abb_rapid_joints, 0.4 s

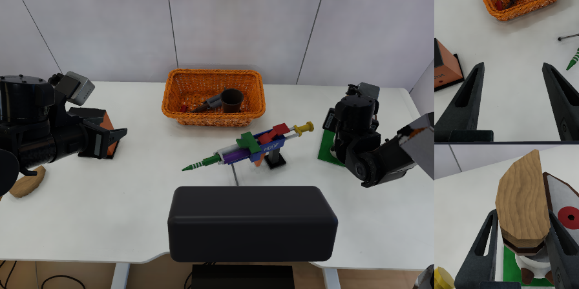R joints 16 118 -42 -50 -32 16, 462 -297 157, 88 -32 -35, -35 -94 -2, 41. L joints -12 81 -49 3 -12 7, 323 231 258, 74 -35 -58, -43 -90 0, 58. Camera -39 20 694, 59 1 -80, 1 -100 0
T_ROB_R: MoveAbsJ [16.0,118.4,-42.1,-50.2,-32.2,16.0], vmax, fine, tool0;
T_ROB_R: g_MoveTo 41.2;
T_ROB_L: MoveAbsJ [-11.5,81.3,-48.7,3.4,-12.1,7.4], vmax, fine, tool0;
T_ROB_L: g_MoveTo 57.6;

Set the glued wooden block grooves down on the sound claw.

T_ROB_R: MoveAbsJ [16.1,119.6,-41.4,-50.8,-32.2,16.3], vmax, fine, tool0;
T_ROB_R: g_MoveTo 25.7;
T_ROB_L: g_MoveTo 58.1;
